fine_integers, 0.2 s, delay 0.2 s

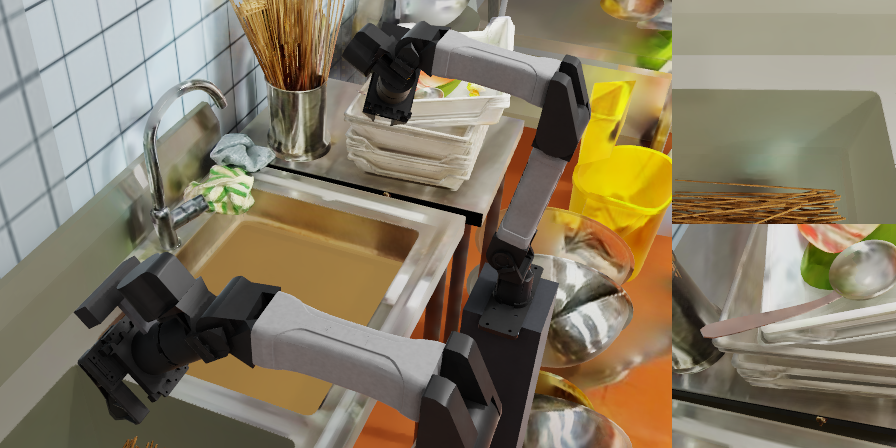R 300 -402 508, 33 -70 -63, -94 -27 -20, 30. L 338 311 497, 76 1 -65, 2 -100 0, 72. Camera -166 816 1287, 33 -71 -62, -91 -42 0
29978,-40160,50766,19605,-16337,11003,3024,33792,31068,49735,-28469,-273,-13179,7244

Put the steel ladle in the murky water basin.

32597,-43287,50896,20249,-8679,9653,3000,33784,31075,49708,-28476,-275,-13163,7314
